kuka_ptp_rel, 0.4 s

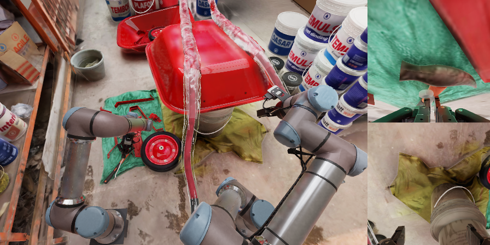R joints 45 -126 110 -93 -70 -42, 375 -413 609, 47 3 -88, -3 100 2, 87. L joints 75 -34 89 -93 -87 -176, 453 394 37, -75 26 -60, -33 -94 0, 8. Camera -102 -20 1275, 56 -2 -83, -3 -100 0

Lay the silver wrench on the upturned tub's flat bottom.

L: PTP_REL {A1 0.00, A2 -5.96, A3 0.92, A4 4.98, A5 -0.04, A6 0.00}
L: GRIP(0.0)
